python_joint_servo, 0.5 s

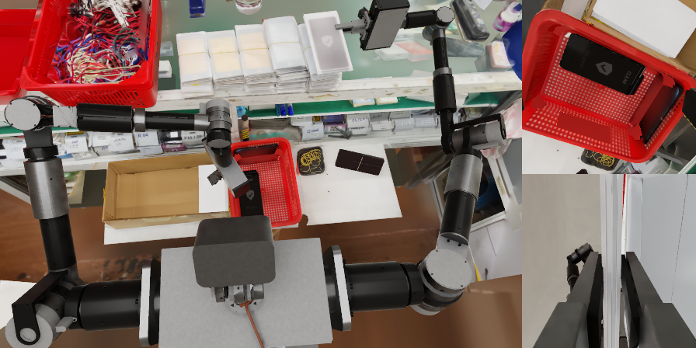R joints -18 60 50 -35 139 99 8, 666 -288 472, -7 100 0, -1 0 -100, 8. L joints -32 91 14 -97 63 -75 -28, 322 37 291, 7 1 -100, 88 47 7, 82. Camera -33 -34 1250, 36 -2 -93, -7 -100 -1
right.servo_j([-0.316, 1.053, 0.872, -0.610, 2.420, 1.732, 0.147])
right.gripper.move(0.008)
left.servo_j([-0.564, 1.580, 0.236, -1.685, 1.093, -1.313, -0.487])
left.gripper.move(0.082)

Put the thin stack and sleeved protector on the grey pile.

right.servo_j([-0.321, 1.056, 0.867, -0.593, 2.418, 1.740, 0.128])
right.gripper.move(0.000)
left.servo_j([-0.560, 1.582, 0.236, -1.685, 1.097, -1.307, -0.485])
